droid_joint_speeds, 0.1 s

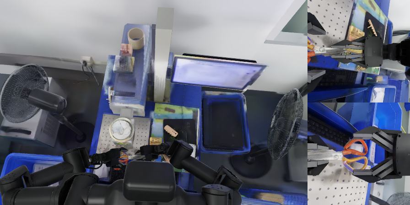R joints -16 -32 62 -109 3 24 49, 216 80 64, -20 74 -64, 96 27 0, 21. L joints 26 76 -28 -131 23 11 -17, 199 139 103, 19 -72 -66, -97 -26 1, 70. Camera 50 -12 1362, 36 2 -93, 9 -100 1

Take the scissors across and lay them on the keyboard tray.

[0.00, 0.00, 0.00, 0.00, 0.00, 0.00, 0.00, 1.00, 0.07, 0.17, 0.06, -0.04, 0.12, -0.09, 0.07, 0.35]
